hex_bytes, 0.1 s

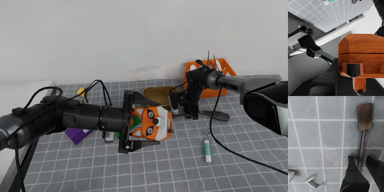R 173 600 413, 2 100 -1, -9 1 100, 26. L 13 343 211, 95 30 7, 8 -46 89, 82. Camera 616, -3 75 66, 100 3 0

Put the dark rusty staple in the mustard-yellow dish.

7DE7AA79C7667907FFBDB80080080080080080095F
